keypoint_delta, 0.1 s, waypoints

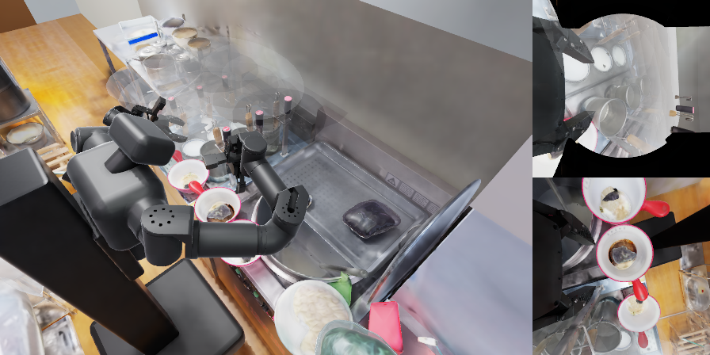R -130 914 764, -17 98 7, -39 -14 91, 96. L -367 934 1092, 79 57 23, 27 1 -96, 108. Camera 1078, 0 76 66, 100 0 0

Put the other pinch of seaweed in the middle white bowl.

R591507520545505528539492533
